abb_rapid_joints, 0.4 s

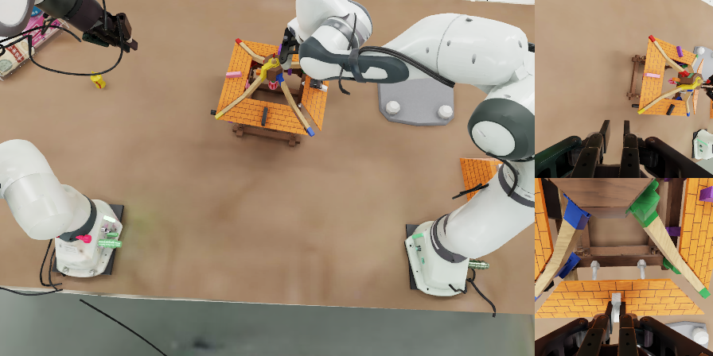R joints 35 12 11 -110 -10 115 -31, 413 -137 220, -1 -16 -99, 99 -13 1, 11. L joints -52 -49 32 -145 2 118 -29, 365 356 406, 9 -47 -88, 2 -88 47, 21. Camera -262 -6 1205, 35 0 -94, 5 -100 2
T_ROB_R: MoveAbsJ [35.2,12.3,11.0,-110.2,-9.6,114.9,-31.2], vmax, fine, tool0;
T_ROB_R: g_MoveTo 10.7;
T_ROB_L: MoveAbsJ [-52.0,-48.9,31.7,-144.5,2.1,118.3,-28.7], vmax, fine, tool0;
T_ROB_L: g_MoveTo 20.5;

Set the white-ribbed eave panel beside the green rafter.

T_ROB_R: MoveAbsJ [35.7,14.2,11.1,-108.9,-10.0,115.4,-30.3], vmax, fine, tool0;
T_ROB_R: g_MoveTo 0.3;
T_ROB_L: g_MoveTo 21.0;
